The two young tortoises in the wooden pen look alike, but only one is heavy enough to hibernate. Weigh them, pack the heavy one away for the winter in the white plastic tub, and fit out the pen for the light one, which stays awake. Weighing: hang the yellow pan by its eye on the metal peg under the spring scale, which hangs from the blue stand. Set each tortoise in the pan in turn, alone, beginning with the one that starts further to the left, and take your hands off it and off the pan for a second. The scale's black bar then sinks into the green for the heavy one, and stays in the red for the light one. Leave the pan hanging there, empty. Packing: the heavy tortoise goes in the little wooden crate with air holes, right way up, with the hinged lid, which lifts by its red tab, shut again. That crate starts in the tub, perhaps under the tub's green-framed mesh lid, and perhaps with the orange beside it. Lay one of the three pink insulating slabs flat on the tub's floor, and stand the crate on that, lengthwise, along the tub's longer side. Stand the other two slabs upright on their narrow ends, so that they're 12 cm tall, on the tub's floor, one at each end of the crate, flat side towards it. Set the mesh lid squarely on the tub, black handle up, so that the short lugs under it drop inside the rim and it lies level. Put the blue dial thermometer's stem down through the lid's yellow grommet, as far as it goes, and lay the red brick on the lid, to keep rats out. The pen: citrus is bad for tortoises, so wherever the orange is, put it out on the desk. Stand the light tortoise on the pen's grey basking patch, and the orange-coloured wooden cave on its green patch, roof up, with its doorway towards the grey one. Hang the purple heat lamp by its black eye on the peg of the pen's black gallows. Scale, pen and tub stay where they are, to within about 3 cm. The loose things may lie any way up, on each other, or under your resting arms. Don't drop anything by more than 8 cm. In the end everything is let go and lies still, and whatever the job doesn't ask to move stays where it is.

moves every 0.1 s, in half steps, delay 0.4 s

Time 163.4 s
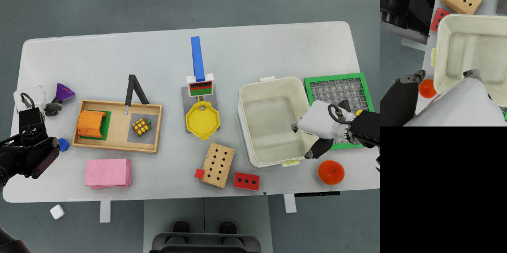C573 R568684291491598481472516595060e612593232 L380717333493594534422474557052e397630251

Le507494509
L504498504
L504498504
hold
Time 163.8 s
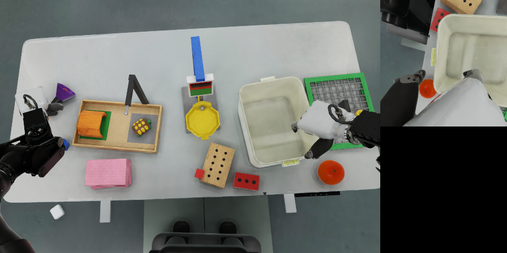C573 R568684291491598481472516595060e612593232 L380720334493593535419474553052e399633252

hold
hold
hold
hold
hold
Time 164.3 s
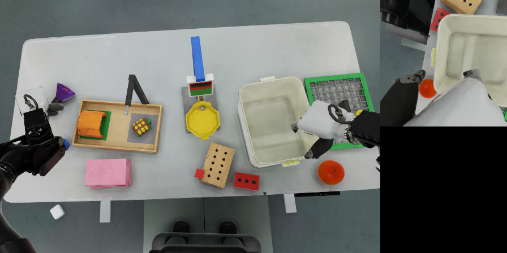C573 R568684291491598481472516595060e612593232 L380719334493593536420473553052e400632253

L500512506
L499522510
L501530508
L502524506
L502520504
L502518504
